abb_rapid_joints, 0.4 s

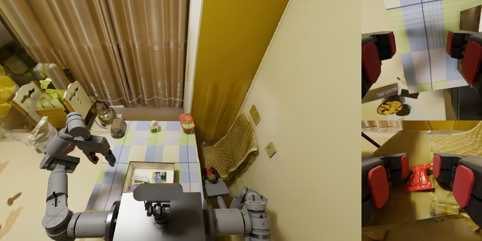R joints -68 67 121 49 -43 -87 -8, 522 -372 262, 93 10 -35, 11 -99 0, 53. L joints -165 -61 134 -99 -80 130 -51, 400 429 668, -1 0 -100, -20 -98 0, 106. Camera -122 -49 1695, 66 -4 -75, -2 -100 3
T_ROB_R: MoveAbsJ [-67.9,66.6,120.7,48.6,-43.5,-87.2,-7.6], vmax, fine, tool0;
T_ROB_R: g_MoveTo 52.6;
T_ROB_L: MoveAbsJ [-164.6,-60.8,133.8,-98.5,-79.7,129.5,-51.3], vmax, fine, tool0;
T_ROB_L: g_MoveTo 105.9;

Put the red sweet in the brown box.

T_ROB_R: MoveAbsJ [-66.9,65.9,120.5,50.9,-43.6,-88.5,-8.3], vmax, fine, tool0;
T_ROB_R: g_MoveTo 52.1;
T_ROB_L: g_MoveTo 106.0;
